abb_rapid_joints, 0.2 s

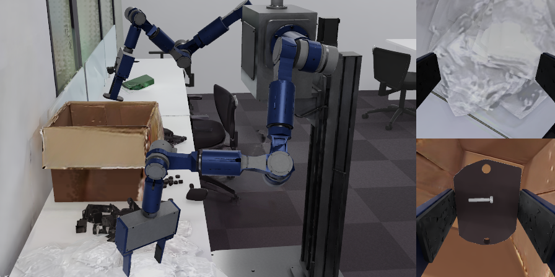R joints -38 76 69 -89 27 112 16, 620 -261 380, 37 4 -93, 13 -99 1, 54. L joints -102 -54 104 -87 -49 80 50, 508 509 127, 15 -22 -96, -85 -53 -1, 86. Torso joints 646. Base. Camera 459 1603 867, -10 -93 -34, -99 11 0
T_ROB_R: MoveAbsJ [-37.6,75.7,68.9,-89.0,26.7,112.0,15.5], vmax, fine, tool0;
T_ROB_R: g_MoveTo 54.0;
T_ROB_L: MoveAbsJ [-101.6,-54.3,103.8,-86.8,-48.6,80.4,49.7], vmax, fine, tool0;
T_ROB_L: g_MoveTo 86.0;
Set_torso [646.0];
Set_base [0.0,0.0,0.0];

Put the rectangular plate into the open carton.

T_ROB_R: MoveAbsJ [-40.9,77.0,70.3,-84.8,23.9,105.8,15.0], vmax, fine, tool0;
T_ROB_R: g_MoveTo 43.4;
